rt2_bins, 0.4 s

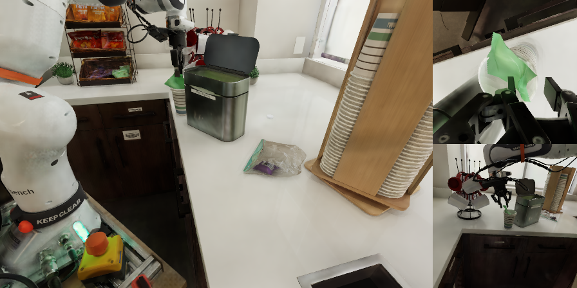R 603 175 161, -27 -22 -94, 82 46 -34, 39. Camera -64 -502 406, 69 49 -54, 58 -81 2

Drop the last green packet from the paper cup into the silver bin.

0 127 128 127 128 129 128 141
